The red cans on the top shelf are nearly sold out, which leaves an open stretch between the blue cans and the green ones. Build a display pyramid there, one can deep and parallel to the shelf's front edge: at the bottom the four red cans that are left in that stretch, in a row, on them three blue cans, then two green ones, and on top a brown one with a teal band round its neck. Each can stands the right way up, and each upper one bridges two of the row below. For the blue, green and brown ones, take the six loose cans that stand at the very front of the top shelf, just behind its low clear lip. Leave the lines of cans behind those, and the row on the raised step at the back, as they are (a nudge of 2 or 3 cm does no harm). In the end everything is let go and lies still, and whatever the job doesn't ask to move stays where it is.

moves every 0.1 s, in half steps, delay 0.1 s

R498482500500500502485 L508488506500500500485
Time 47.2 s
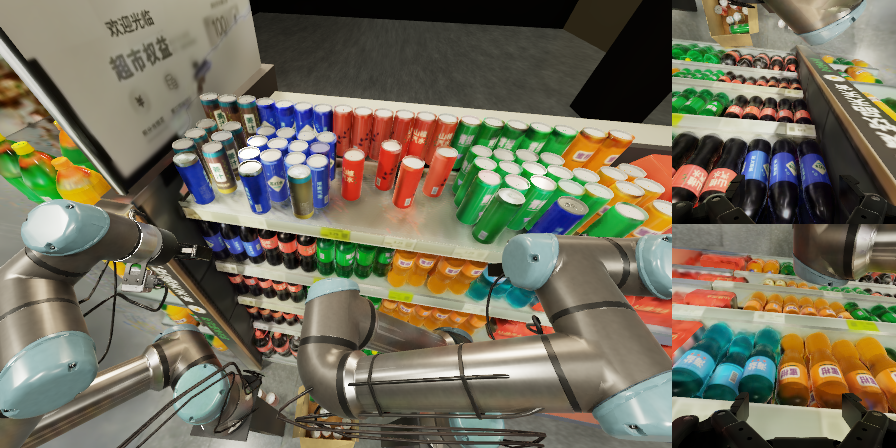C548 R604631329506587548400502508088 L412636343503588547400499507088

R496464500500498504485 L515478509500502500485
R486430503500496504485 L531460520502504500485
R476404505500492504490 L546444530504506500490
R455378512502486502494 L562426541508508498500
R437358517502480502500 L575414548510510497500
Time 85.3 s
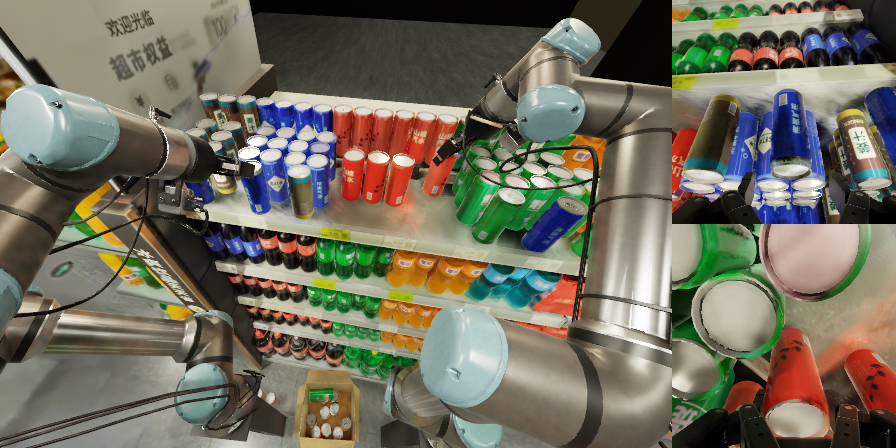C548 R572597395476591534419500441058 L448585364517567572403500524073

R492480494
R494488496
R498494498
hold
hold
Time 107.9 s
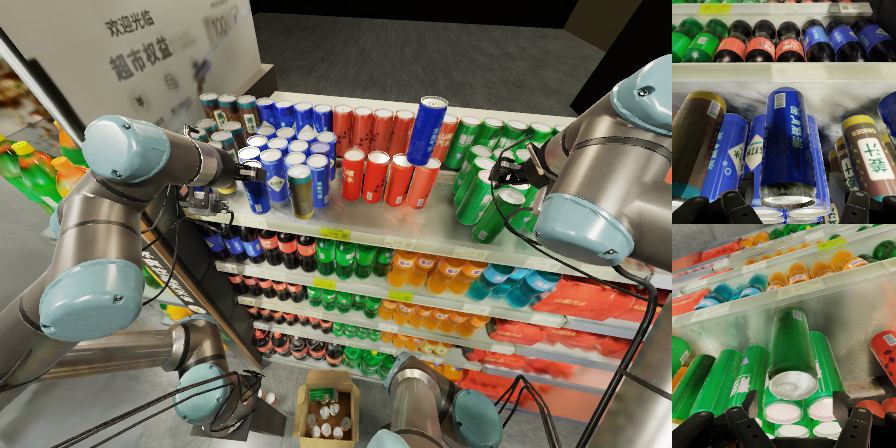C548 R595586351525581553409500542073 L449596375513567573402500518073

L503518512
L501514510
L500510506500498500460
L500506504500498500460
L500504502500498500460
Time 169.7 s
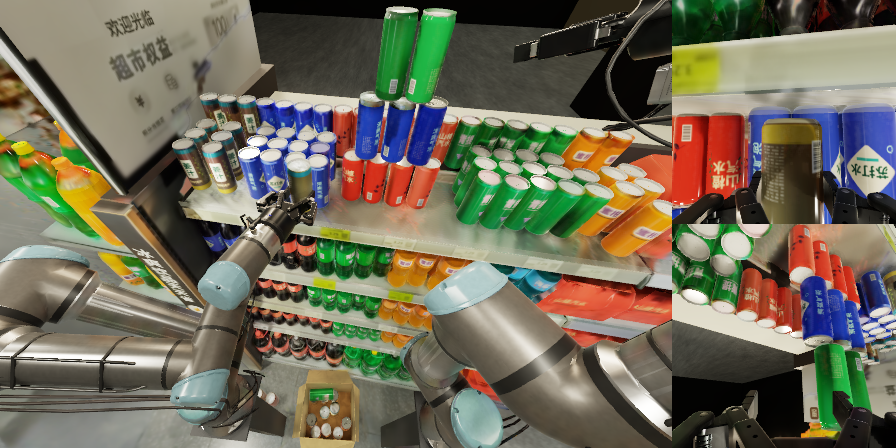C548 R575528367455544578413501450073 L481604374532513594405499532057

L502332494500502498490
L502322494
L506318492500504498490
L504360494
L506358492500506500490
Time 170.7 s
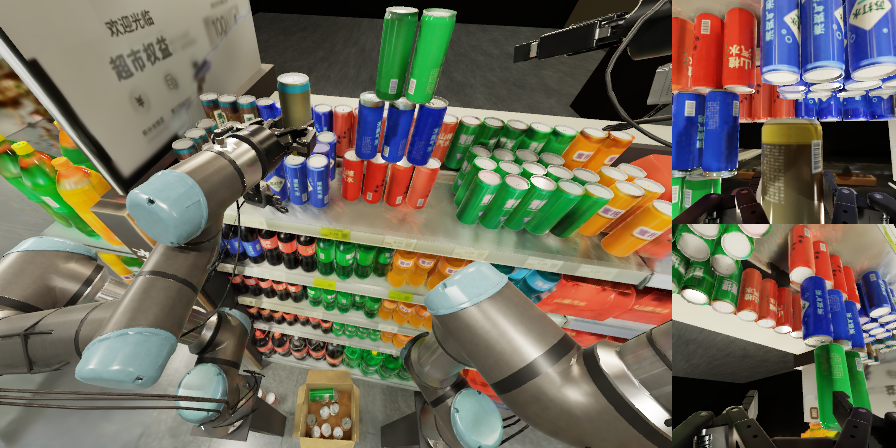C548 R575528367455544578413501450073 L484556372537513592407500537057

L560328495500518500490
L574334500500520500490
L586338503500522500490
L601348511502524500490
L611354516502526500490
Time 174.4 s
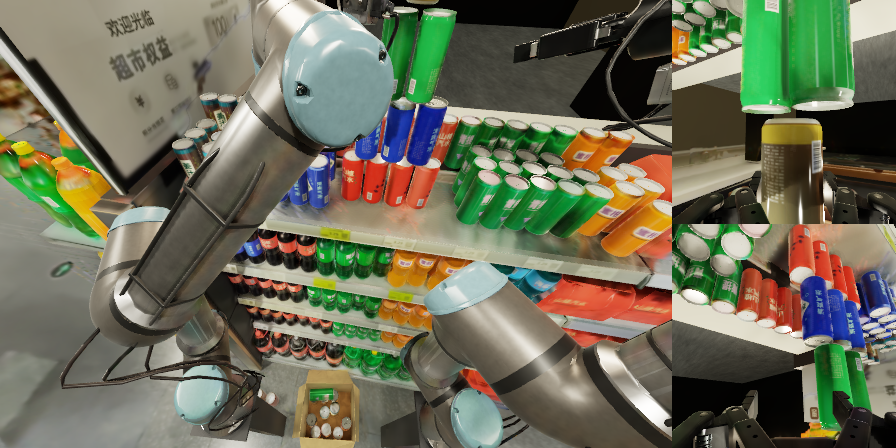C548 R575528367455544578413501450073 L538503388566513574425500566057

L500512502
L500508500500502500516
L498506500500500500516
L498502500500500500516
L498502500500500498516
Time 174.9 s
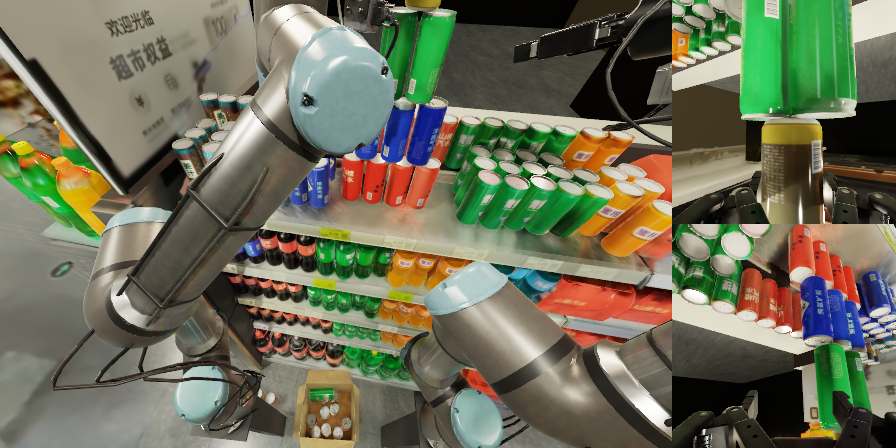C548 R575528367455544578413501450073 L538504389566513574425500567058

L498500500500500498515
hold
hold
hold
hold
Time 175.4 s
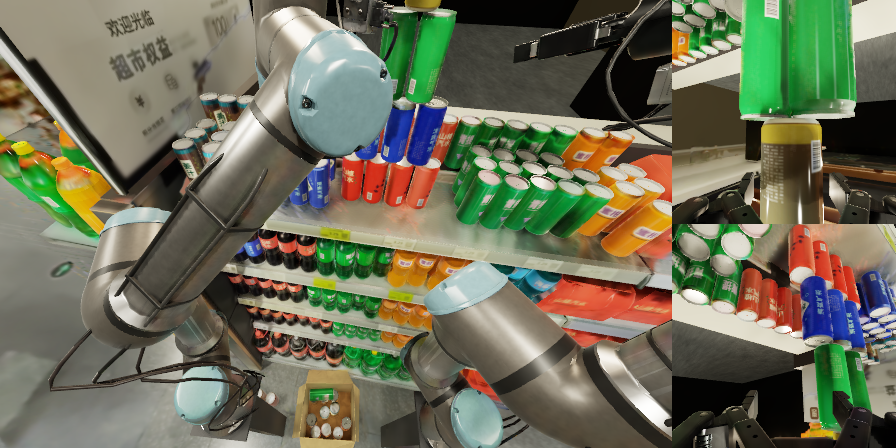C548 R575528367455544578413501450073 L537504389566512574425500567073

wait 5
L498496496
L494494492
L485486483
L477478473
L466466460
L455456450
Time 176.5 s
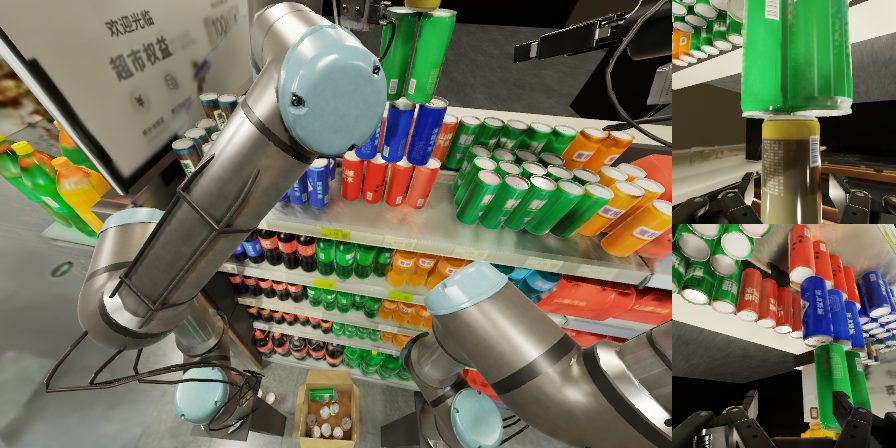C548 R575528367455544578413501450073 L536503387566513574425500567073

L455454448
L455456450
L468468464
L479478475
L487488487
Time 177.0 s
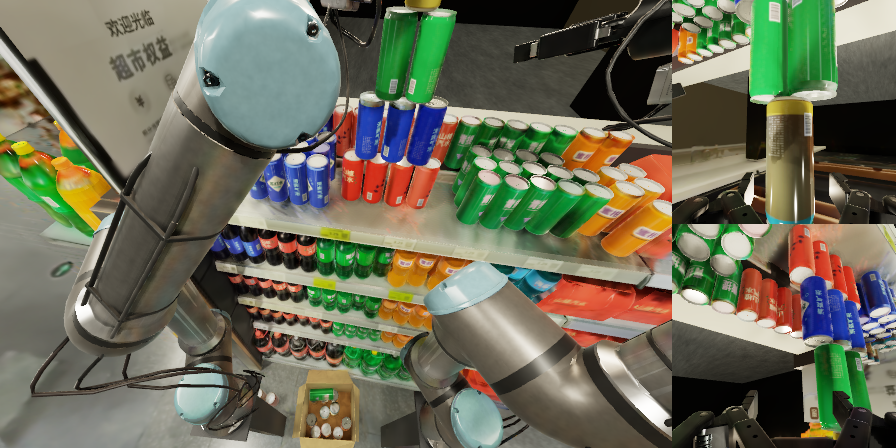C548 R575528367455544578413501450073 L530497380566512574425500567073

L494494492
L496496496
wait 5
L491502488
L470506460
L438514427
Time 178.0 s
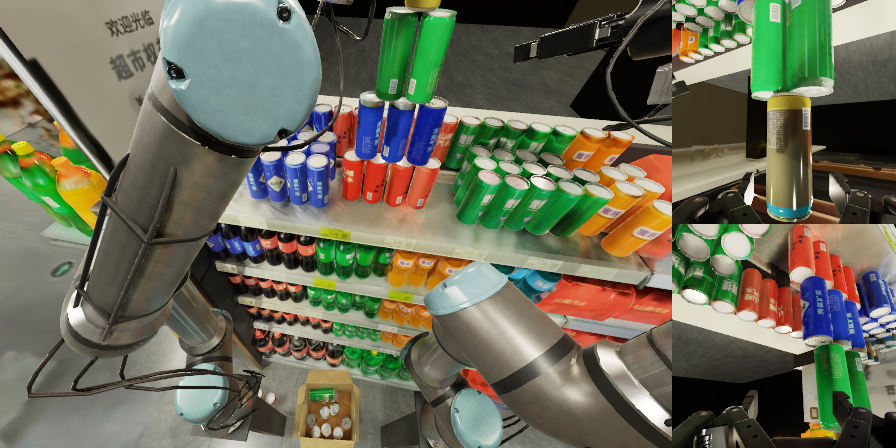C548 R575528367455544578413501450073 L528496378566512574425500567073

L411526405
L395534402
L403536417
L431530446
L458522468
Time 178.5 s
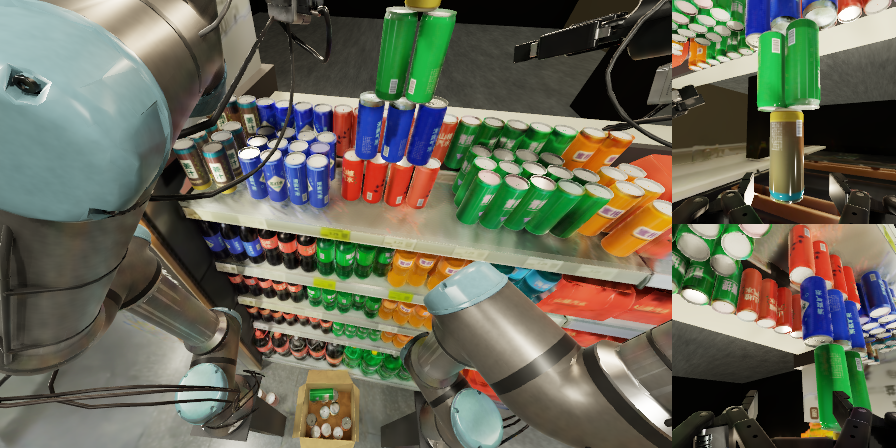C548 R575528367455544578413501450073 L515499365566512574425501567073

L479514485
L492508492
L496504496
hold
hold
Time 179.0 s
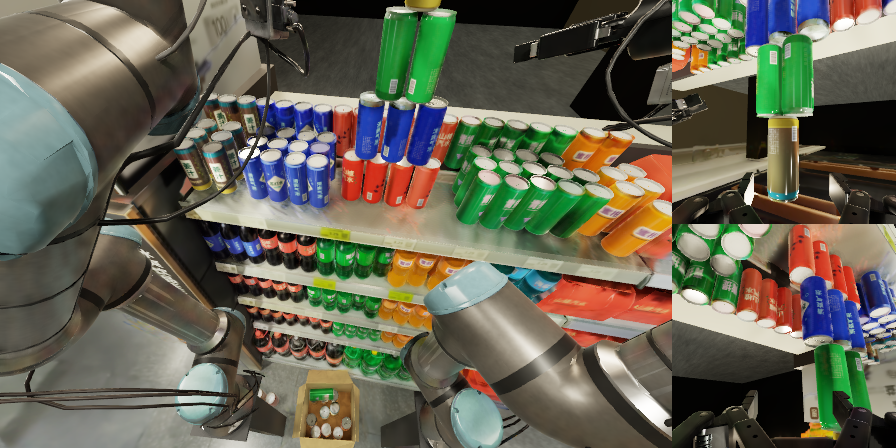C548 R575528367455544578413501450073 L512501363566512574425501567073

hold
hold
hold
hold
hold
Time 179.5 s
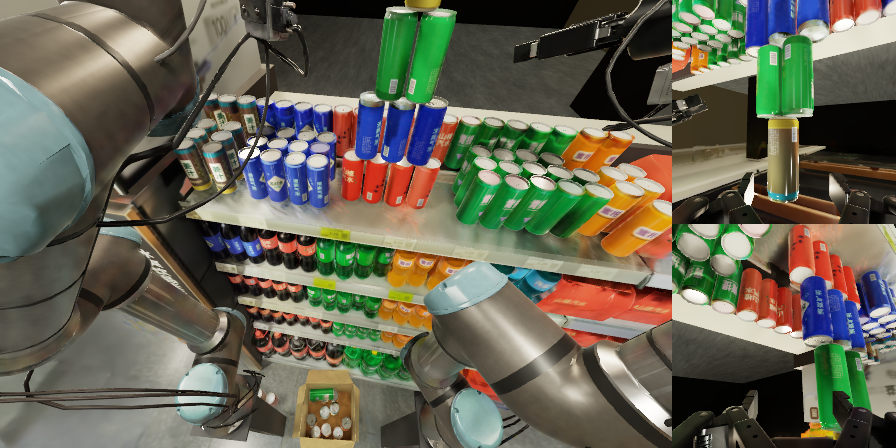C548 R575528367455544578413501450073 L512501363566512574425500567073

hold
hold
hold
hold
hold
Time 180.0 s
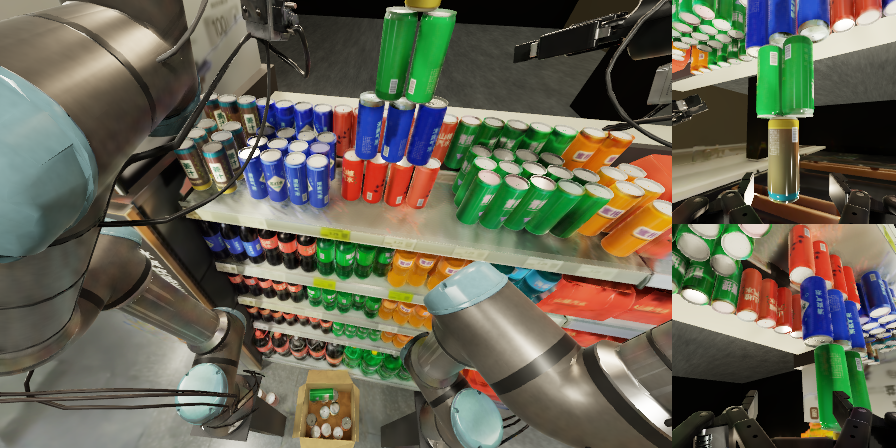C548 R575528367455544578413501450073 L512501363566512574425500567073

hold
hold
hold
hold
hold
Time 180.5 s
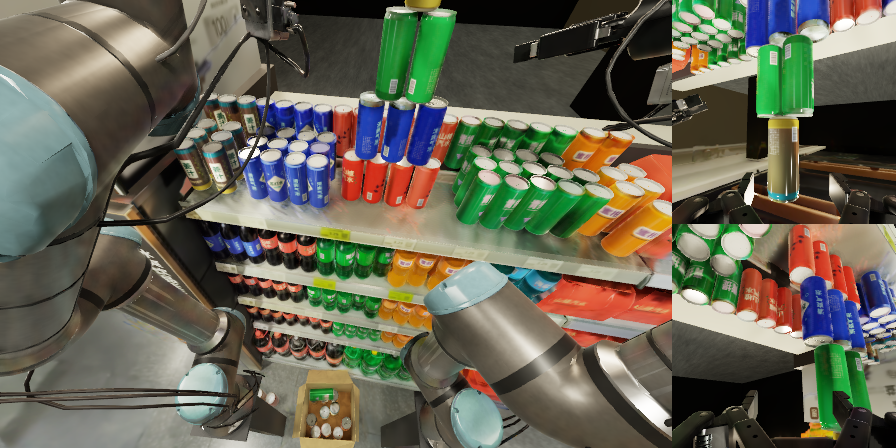C548 R575528367455544578413501450073 L512501363566512574425500567073

done
